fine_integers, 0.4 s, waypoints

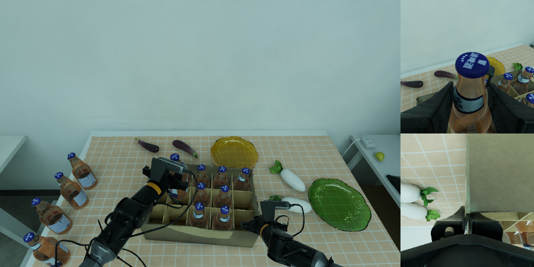R 270 -159 148, 63 -4 -77, 6 100 0, 4. L 366 129 336, 86 -37 -35, -40 -92 -1, 42. Camera -51 59 905, 70 -1 -71, -1 -100 1
27036,-15923,14754,750,24525,-269,404,36570,12901,33624,23529,-5029,16456,4187

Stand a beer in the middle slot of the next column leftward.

27062,-15903,14760,763,24521,-252,0,36727,12938,24199,23624,-4958,16305,0
